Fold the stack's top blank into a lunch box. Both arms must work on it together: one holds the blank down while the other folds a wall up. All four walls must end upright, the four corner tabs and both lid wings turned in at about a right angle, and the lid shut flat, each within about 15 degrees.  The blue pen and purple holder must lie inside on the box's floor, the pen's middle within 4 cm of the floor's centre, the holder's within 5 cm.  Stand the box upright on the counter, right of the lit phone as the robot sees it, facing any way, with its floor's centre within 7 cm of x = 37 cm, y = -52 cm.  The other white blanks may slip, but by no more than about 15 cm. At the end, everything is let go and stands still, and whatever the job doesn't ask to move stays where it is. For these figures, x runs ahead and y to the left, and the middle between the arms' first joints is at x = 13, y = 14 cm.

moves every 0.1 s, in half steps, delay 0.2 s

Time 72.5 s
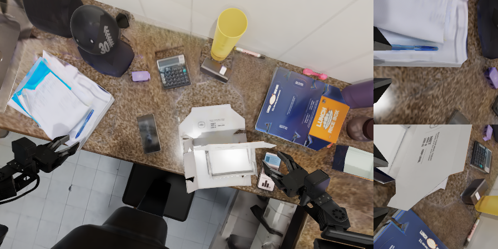C589 R574646222467574559588502548056e574580111 L388660236532581549584500446039e340539216

R505500502 L481502505500496500500
R505500502500498500500 L482500504
R505500502 L484500504500496500500
R506500504501498502500 L482500504
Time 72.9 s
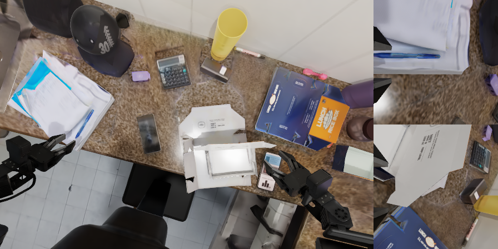C589 R575646223466573559587501549056e574580111 L384660237531581549585500448039e340538216

R505500502 L488500502
L494500502
hold
hold
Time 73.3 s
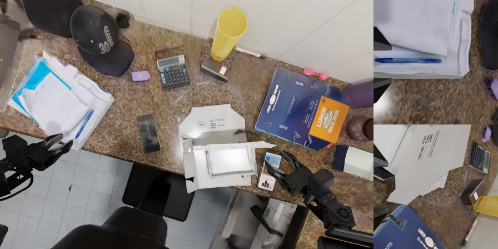C589 R576646223465573559587502550056e575579112 L382660238530581550586500449039e340538216

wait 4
L507520519502500499494
L516538537502500499494
L525544551502502499485
L526542554502504499488
L520540537502504499492
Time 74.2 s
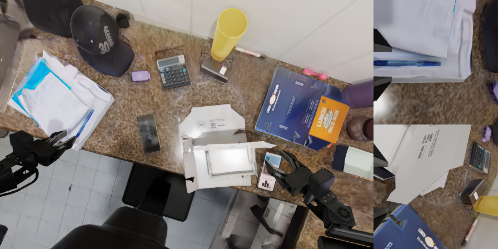C589 R576646223465573558587502550056e575579112 L383665242529582550586500449033e339542216

L514540520
L507530506
L504516505
L501506504500500500477
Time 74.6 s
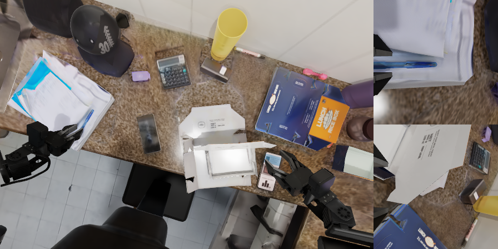C589 R576646223465573558587502550056e575579112 L386673248530581550585500448023e337550216

L501502502500500500477
L503502501500500500487
L503502501500500500490
L501500502500500500490
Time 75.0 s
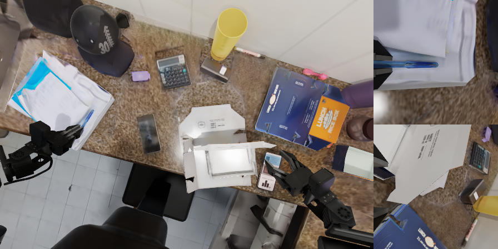C589 R576646223465573558587502550056e575579112 L386675248530581550585500448011e337552216

L501500502500500500490
L500488500
L500476500
L500444500
L500416500
L498442501
